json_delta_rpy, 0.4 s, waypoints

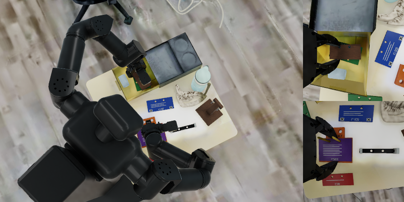R 164 -64 8, 0 0 -100, -54 -84 0, 92. L 355 229 23, 2 -1 -100, -97 26 -2, 56. Camera 9 -213 1981, 14 14 -98, 69 -72 0

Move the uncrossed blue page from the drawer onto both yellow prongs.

{"right": {"position": {"x": -0.1, "y": 0.1, "z": 0.1}, "grip": 0.76}, "left": {"position": {"x": -7.9, "y": 3.8, "z": 8.0}, "rotation": {"roll": 0.5, "pitch": 0.8, "yaw": 0.4}, "grip": 0.70}}
